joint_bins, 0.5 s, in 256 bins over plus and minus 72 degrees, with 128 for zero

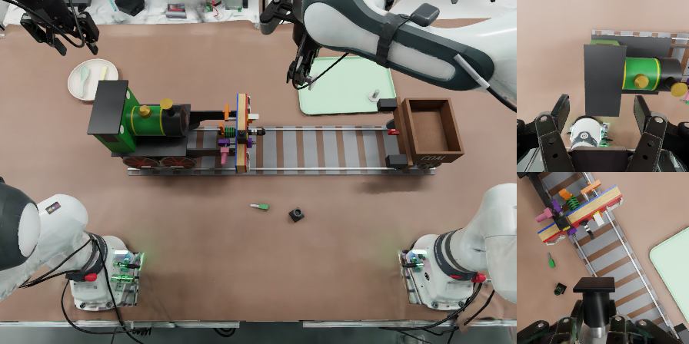R joints 80 5 -35 -91 6 95 -16, 383 -82 433, -5 1 -100, 88 -47 -5, 28. L joints 44 -30 -42 -114 -19 92 5, 440 454 458, -1 0 -100, 3 -100 0, 70. Camera -92 21 1039, 35 1 -94, 0 -100 -1

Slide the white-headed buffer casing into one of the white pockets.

133 135 137 117 131 145 110 0 128 128 128 128 128 128 128 209
